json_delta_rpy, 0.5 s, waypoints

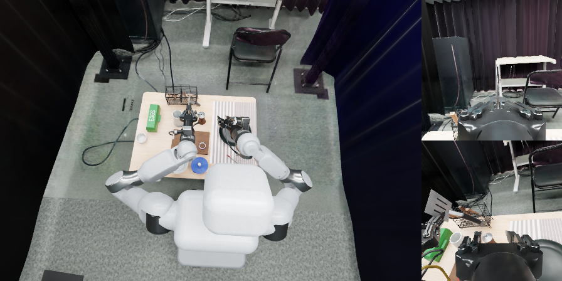R 510 -12 308, 72 38 -59, 22 -92 -32, 46. L 582 167 307, 98 6 -17, 5 -100 -5, 2. Camera -21 28 1351, 35 1 -94, 5 -100 1

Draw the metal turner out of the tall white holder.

{"right": {"position": {"x": 16.6, "y": 49.5, "z": 19.9}, "rotation": {"roll": -4.0, "pitch": 1.7, "yaw": -1.9}, "grip": 0.48}, "left": {"position": {"x": -2.1, "y": -41.4, "z": -34.3}, "rotation": {"roll": 0.5, "pitch": -7.2, "yaw": 1.7}, "grip": 0.00}}
